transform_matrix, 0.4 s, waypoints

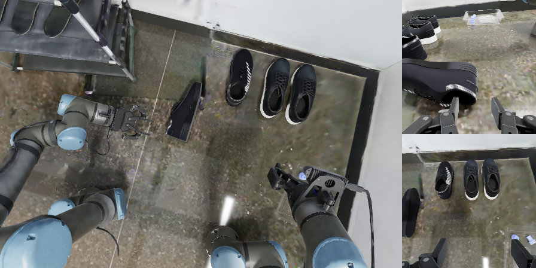R 370 -364 431, 48 0 -88, -2 -100 -2, 87. L 393 127 128, 3 -84 -55, -100 1 -8, 50. Camera 336 -112 1079, 9 3 -100, 27 -96 0
right matrix: 0.875 -0.021 0.483 0.370 -0.026 -1.000 0.003 -0.364 0.483 -0.015 -0.875 0.431; gripper: 0.087
left matrix: -0.071 -0.997 0.031 0.393 -0.550 0.013 -0.835 0.127 0.832 -0.076 -0.549 0.128; gripper: 0.050

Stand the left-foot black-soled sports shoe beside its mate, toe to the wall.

right matrix: 0.876 -0.022 0.482 0.368 -0.027 -1.000 0.003 -0.367 0.482 -0.015 -0.876 0.433; gripper: 0.088
left matrix: -0.070 -0.997 0.031 0.393 -0.550 0.013 -0.835 0.127 0.832 -0.075 -0.550 0.128
